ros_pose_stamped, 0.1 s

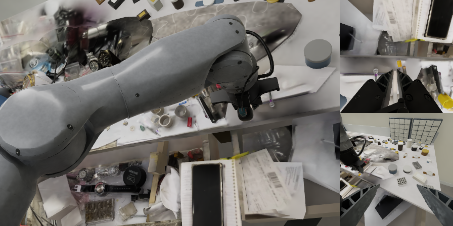R 343 -408 164, 74 29 -61, 37 -93 0, 82. L 404 -148 21, 0 0 -100, 0 100 0, 8. Camera 90 -226 706, 42 35 -84, -5 -91 -41
right_pose: {position: {x: 0.3435, y: -0.4078, z: 0.1644}, orientation: {x: -0.882, y: -0.168, z: -0.433, w: 0.080}}
right_gripper: {position: 0.0822}
left_pose: {position: {x: 0.4040, y: -0.1476, z: 0.0207}, orientation: {x: 0.001, y: -1.000, z: -0.001, w: 0.001}}
left_gripper: {position: 0.0083}

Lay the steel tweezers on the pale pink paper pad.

left_pose: {position: {x: 0.4041, y: -0.1476, z: 0.0181}, orientation: {x: 0.002, y: -1.000, z: 0.001, w: 0.002}}
left_gripper: {position: 0.0000}
